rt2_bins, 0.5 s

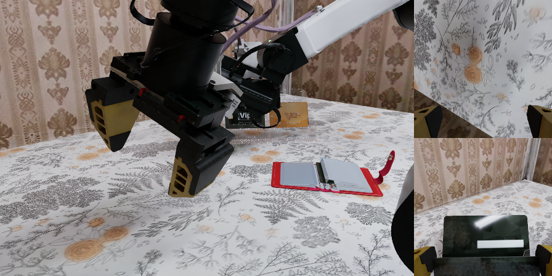R 481 -37 101, 75 -65 -10, -66 -76 2, 85. L 255 367 110, 39 11 -91, -88 -24 -41, 75. Camera -8 536 228, 69 -65 -30, -69 -73 0

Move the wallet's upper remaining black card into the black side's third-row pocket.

0 130 126 129 125 124 128 33 128 128 128 128 128 128 49
